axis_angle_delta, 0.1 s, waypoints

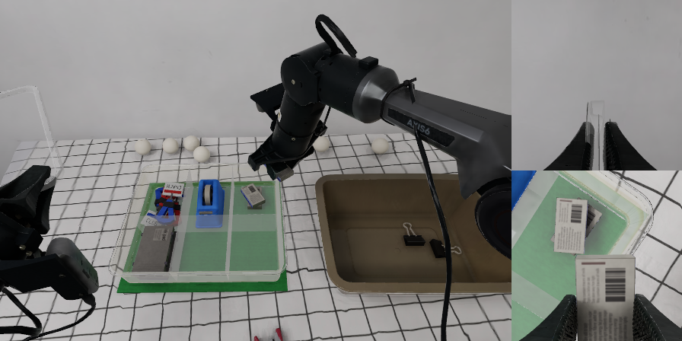R 412 -14 134, 22 14 -97, 57 -82 1, 30. L 267 283 269, 100 -6 0, 0 0 -100, 6. Camera 13 18 546, 69 2 -73, 0 -100 -3

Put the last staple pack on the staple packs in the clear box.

right position: 2.0 4.0 -2.0; rotation: 0.14 -0.11 0.98 4.3; gripper: 2.3
left position: 0.0 0.0 0.1; rotation: -0.49 0.86 0.16 0.8; gripper: 0.0
